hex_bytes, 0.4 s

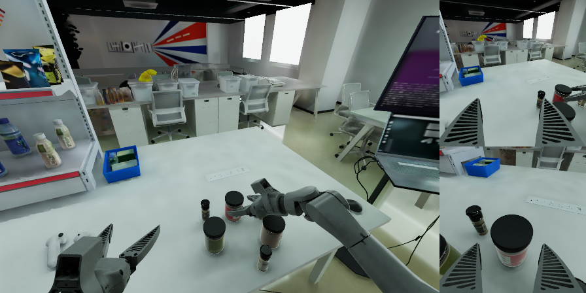R 96 616 554, -52 66 55, 73 1 68, 119. L -227 438 307, 1 33 94, 100 1 -1, 119. Base. Camera 716, 1 50 87, 100 -1 0

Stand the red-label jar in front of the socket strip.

7A18109A880380280B01D800800800800800800035800800800
